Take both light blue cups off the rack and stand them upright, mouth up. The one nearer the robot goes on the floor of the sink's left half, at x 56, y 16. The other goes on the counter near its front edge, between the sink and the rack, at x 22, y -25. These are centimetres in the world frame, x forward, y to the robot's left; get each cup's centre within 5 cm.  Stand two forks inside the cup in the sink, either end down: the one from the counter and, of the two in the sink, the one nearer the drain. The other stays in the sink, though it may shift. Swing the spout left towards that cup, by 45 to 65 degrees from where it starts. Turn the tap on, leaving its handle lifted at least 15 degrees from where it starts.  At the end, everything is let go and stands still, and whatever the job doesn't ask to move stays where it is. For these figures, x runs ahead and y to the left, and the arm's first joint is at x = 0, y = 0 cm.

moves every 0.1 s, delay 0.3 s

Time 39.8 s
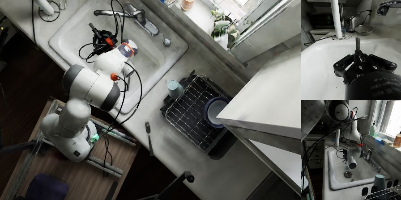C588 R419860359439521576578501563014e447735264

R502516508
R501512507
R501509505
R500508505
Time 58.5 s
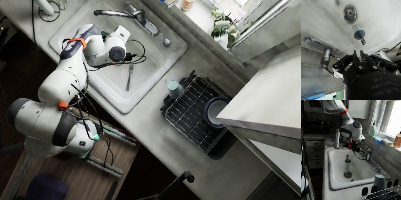C588 R449826343483586548401486490022e413703232

R513473511496531502500
R514476512495531501500
R516480514496531500500
R517482518495532499500
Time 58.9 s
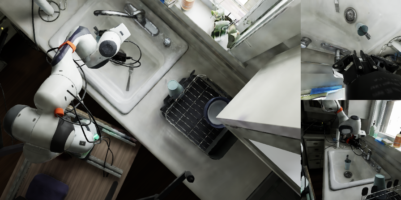C588 R454817345497589546403486521022e411702227

R518484520496531499500
R518490525495531498500
R517496525495528498500
R519502532494530496500
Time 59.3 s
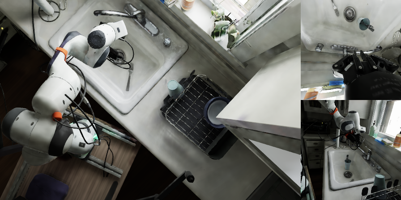C588 R458810347512590541414489549022e411702226

R518506530495525496500
R517508530495523496500
R516509529495521496500
R512509523496515498500
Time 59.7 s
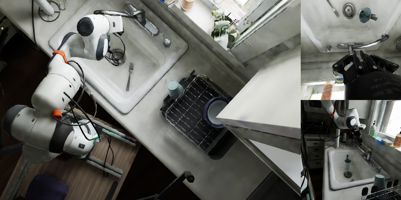C588 R462807352527591533430495571022e412702229

R508508519497510499500
R505507514497505500500
R504506510497503500500
R502506508497502500500
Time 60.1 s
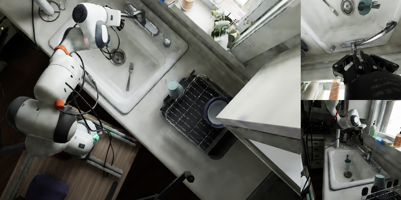C588 R465808357534590527442498582022e413704235

R501506507497502500500
R501506507
R500505506
R501503504
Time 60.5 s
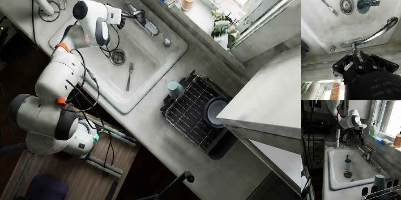C588 R465809358535591525444499583022e414705238

hold
hold
R500498498
R499498497
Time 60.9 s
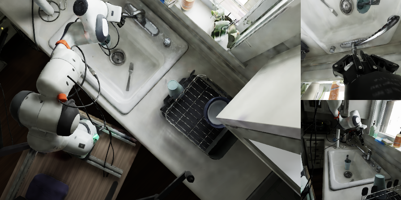C588 R466810360535591523445500583022e415706240

R499498497
R499498497
R499498497
R499498497
R499498497
R499499497
R499500497
R499501497
R499501498
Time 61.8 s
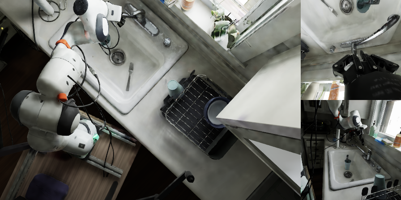C588 R466810360535591523445500583022e415706240

R503511501500499500482
R506520504500499500482
R509527507501500500484
R513532511501500500495
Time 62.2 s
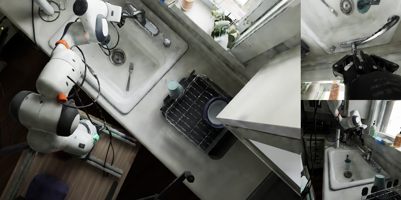C588 R466810359535591523445500583020e415706240

R516527515
R518521517
R521508520
R522499523
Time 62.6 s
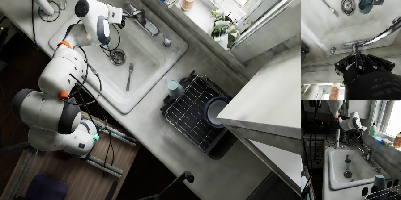C588 R467816359535591521444502583004e416707242

R524494524
R524494524
R524496523
R524497523
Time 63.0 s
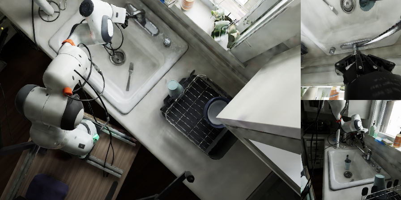C588 R471817361536591522445501584004e418708245

R523499522
R522500522
R519501520
R516502518
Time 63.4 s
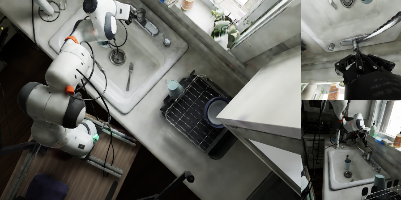C588 R476814365537590523445501584004e419710247

R511504515
R508505512
R506505511
R506505510
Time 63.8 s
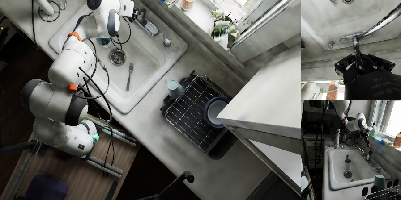C588 R480813367537590523445501584004e420711249

R505504510
R505504509
R504503507
R502502504
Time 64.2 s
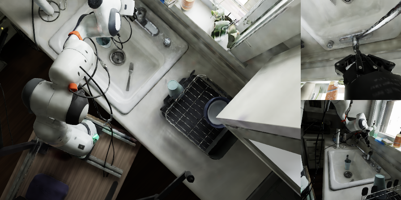C588 R480814368536591523445501583004e421712250

hold
hold
R499498498
R499498498
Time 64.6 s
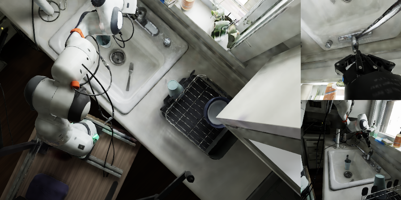C588 R482815370535591523444500583004e422713252

R499498498
R499498498
R499498498
R499498498
R499499498
R499499498
R490495487500502499540
R482492476500503499540
R484487455500510495540
R488482438500517492540
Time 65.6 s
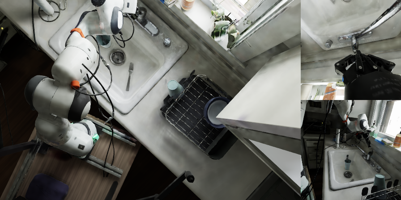C588 R482814370535591523444500583007e421712251

R500477420500524488540
R508474410500528486540
R515474405501531484540
R518476405501532483535
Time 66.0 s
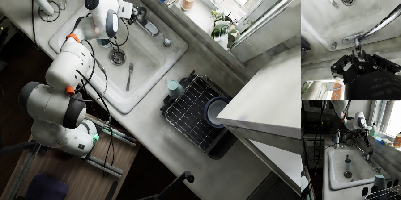C588 R479810358542589517455504589044e418708243

R526487410501533482526
R533497415502534481517
R544510422502535480508
R552519427501535479500
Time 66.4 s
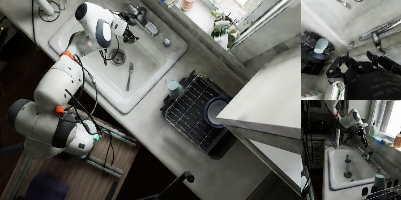C588 R485802331558581498488511599081e413703230

R557525431501535478500
R560528435501535477500
R560531440500534478500
R560531444500532479500
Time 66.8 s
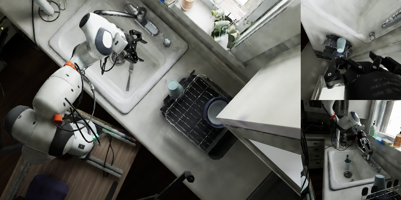C588 R498804306567569473526511596088e413702228

R555531457500525482500
R550531467500518485500
R538527482500510489500
R528522491500504492500
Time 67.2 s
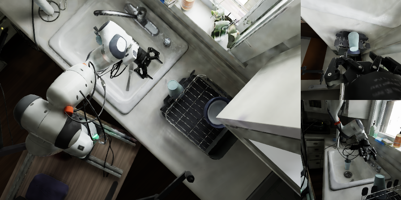C588 R514812285565557449559505581088e419705235

R519513501500500494500
R513507506501499495500
R510504507502498496500
R509503507502498497500
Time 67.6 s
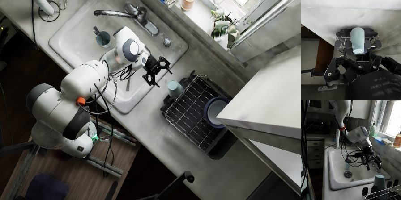C588 R521819278563552442567502574088e424708242

R509503506501498497500
R508503506501498497500
R507504505501498497500
R505505505
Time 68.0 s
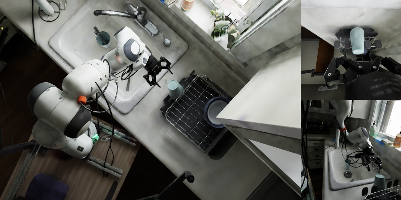C588 R522819279563551442567501574088e425709243

R503504503
R501502503
hold
R499499501
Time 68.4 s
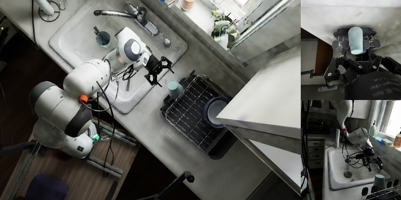C588 R524820280565550443566499575088e425709244

hold
hold
hold
hold
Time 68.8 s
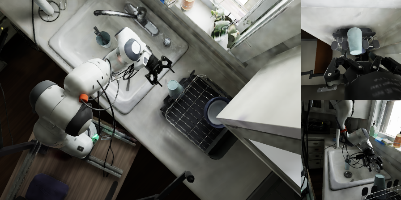C588 R524820280566550443566498575088e426710244

R504507493
R509515486499500501500
R515521480
R520525476
R520523477
R518519480
R512513487
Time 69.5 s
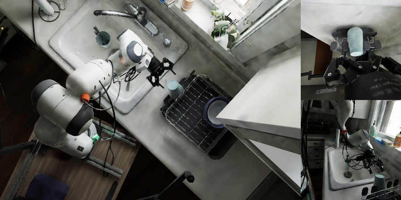C588 R527823276566550443566499575088e427711245

R507509492
R503506496
R502504498
R501503498
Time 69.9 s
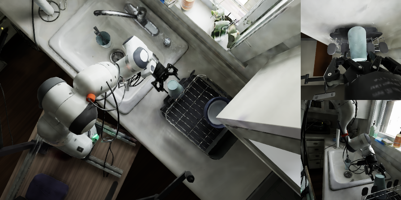C588 R532828272565550443566500575088e430712246

R501502498
R501502498
R501502498
R501502498
R500502499
R499502500
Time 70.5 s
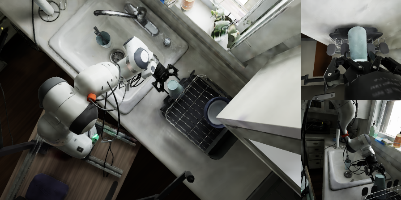C588 R533828271565550443566500575088e430712247

R498501501
R498501501
hold
hold
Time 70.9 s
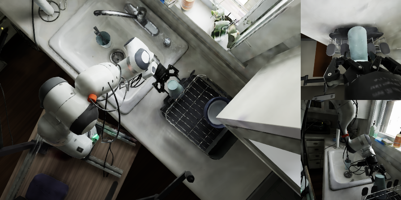C588 R533829271565550443566500575088e431713246

hold
hold
R500499499500500500460
R500499500500500500460
R500499500500500500460
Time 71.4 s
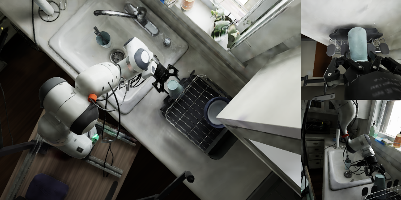C588 R533829271565550443566500575088e431713246

R500498500500500500460
R496489502500501500460
R493480504500501500460
R488464508500501500460
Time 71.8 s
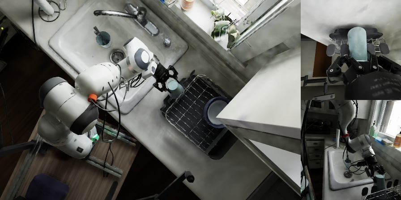C588 R533829271565550443566500575065e431712246

R483450512500501500460
R478437515
R475430516499500502490
R472435509494497509490
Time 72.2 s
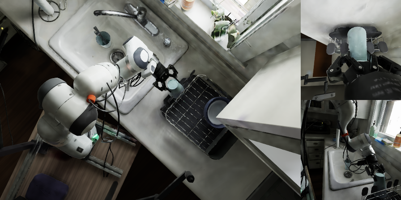C588 R532824273566549443566498575065e429711244

R471443502488494515490
R469460487478489527490
R467475476469484536490
R465489467463479544490
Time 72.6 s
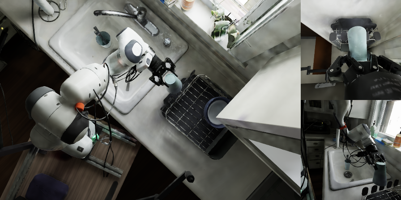C588 R526805278567549444563503577065e422706237

R464497462460477548490
R463503461461475551490
R463505460462474554490
R464509460464473556490
